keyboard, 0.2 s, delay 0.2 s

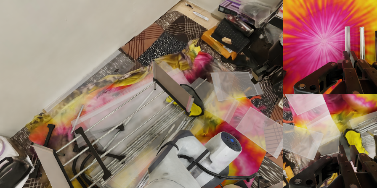R 382 509 305, 1 100 -1, -90 1 -43, 16. L 176 848 1, -25 91 -32, -74 3 67, 7. Camera 890, 0 90 44, 100 0 0

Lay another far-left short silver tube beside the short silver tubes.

L> f3 x7
